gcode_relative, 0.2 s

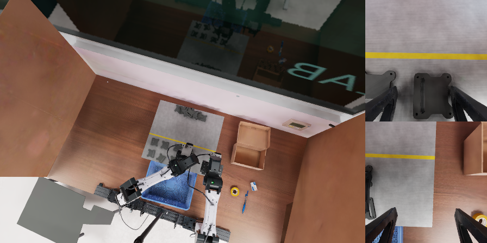R 363 -199 229, 41 3 -91, 7 -100 0, 70. L 402 -40 141, 61 1 -79, 5 -100 2, 61. Camera 228 -86 1475, 25 10 -96, 31 -95 -1

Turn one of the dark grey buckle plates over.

T1 G91 G1 X0.0 Y2.9 Z-0.6 A1.1 B0.6 C-0.9 S70.0
T2 G91 G1 X-0.4 Y-0.9 Z0.3 A0.4 B0.0 C0.1 S21.1
